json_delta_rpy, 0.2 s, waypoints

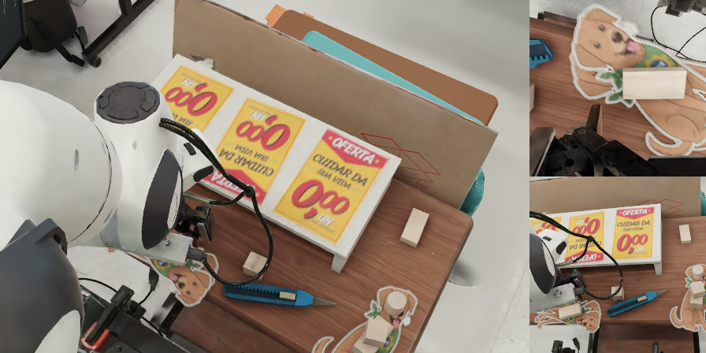R 448 120 68, 1 0 -100, -32 95 0, 86. Camera 173 -236 962, 43 28 -86, 55 -83 0

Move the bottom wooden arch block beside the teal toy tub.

{"arm": {"position": {"x": -8.4, "y": 4.0, "z": 6.0}, "rotation": {"roll": -0.2, "pitch": 0.3, "yaw": 0.0}, "grip": 0.97}}
